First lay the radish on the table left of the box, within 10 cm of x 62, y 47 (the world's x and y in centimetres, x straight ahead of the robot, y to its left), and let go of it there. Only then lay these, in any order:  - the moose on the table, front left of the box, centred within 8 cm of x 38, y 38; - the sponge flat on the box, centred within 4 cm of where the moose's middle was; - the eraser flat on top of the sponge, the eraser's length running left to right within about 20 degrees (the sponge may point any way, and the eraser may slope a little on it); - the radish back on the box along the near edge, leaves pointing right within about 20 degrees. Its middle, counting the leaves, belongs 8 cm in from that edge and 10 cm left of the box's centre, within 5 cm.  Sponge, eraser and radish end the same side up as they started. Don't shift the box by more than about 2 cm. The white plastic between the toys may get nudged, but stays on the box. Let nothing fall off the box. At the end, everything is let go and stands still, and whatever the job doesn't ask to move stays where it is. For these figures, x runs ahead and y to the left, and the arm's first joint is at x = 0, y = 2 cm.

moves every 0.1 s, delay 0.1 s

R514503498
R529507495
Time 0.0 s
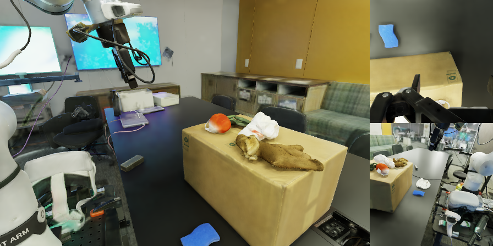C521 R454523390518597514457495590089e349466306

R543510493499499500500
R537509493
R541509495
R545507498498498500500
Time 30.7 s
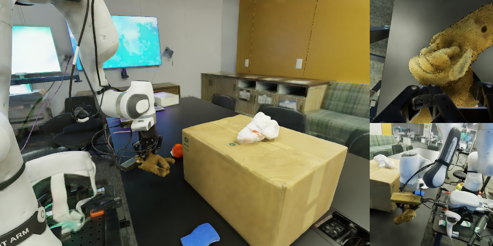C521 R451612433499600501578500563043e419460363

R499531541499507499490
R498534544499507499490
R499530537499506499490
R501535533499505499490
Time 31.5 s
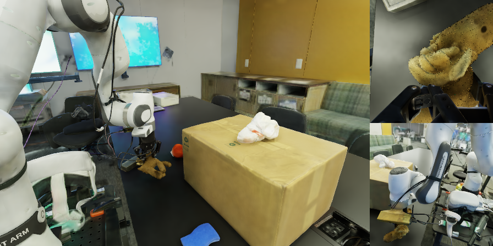C521 R446626449498600501581501558043e424472378

R506524516499503498490
R507521513499503498490
R508519510499503498490
R508518508499503498490
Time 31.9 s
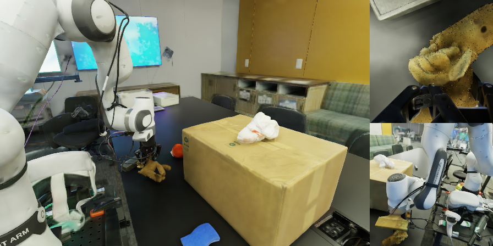C521 R445632451498600501582501558042e425477382

R507518507498503498490
R507518507498502497490
R506518507499502497490
R506517506499502497490
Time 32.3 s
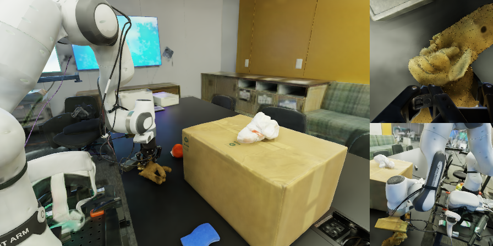C521 R446635452498600501582501557042e426479384

R506514506499502498490
R507511506499503498490
R508509506499503498490
R507508506499503498490
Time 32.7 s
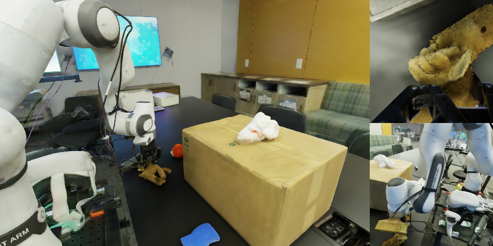C521 R445636452498600501582501558042e426480385

R507508505499502498490
R505507504499502498490
R503506503
R501503502
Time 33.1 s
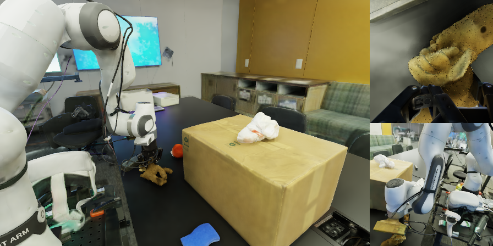C521 R447638453499600501583500556042e426482386

hold
hold
R500498498
R500499498
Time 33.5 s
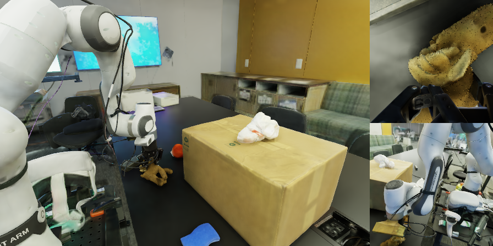C521 R447639454500600500583500555042e426483387

R500499498
R500499498
R500499498
R499499498
R499499498
R499499498
R499499498
R499499498
R499499498
R500499498
R500498499
R500498499
R500498499
R500498499500499500540
R500498499500499500540
R500498499500500500540
R500499499500500500539
